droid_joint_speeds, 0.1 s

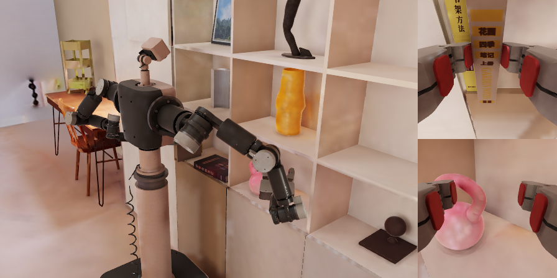R joints -48 39 121 40 -95 -101 22, 500 -344 150, 74 67 0, 67 -74 -3, 106. L joints 115 52 -17 -133 -92 -76 94, 356 339 134, 97 0 -26, -1 -100 -3, 47. Camera -709 -1444 895, 55 76 -34, 81 -59 0

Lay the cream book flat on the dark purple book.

[0.00, 0.00, 0.00, 0.00, 0.00, 0.00, 0.00, 0.00, 0.00, 0.00, 0.00, 0.02, 0.01, 0.01, 0.01, 0.68]
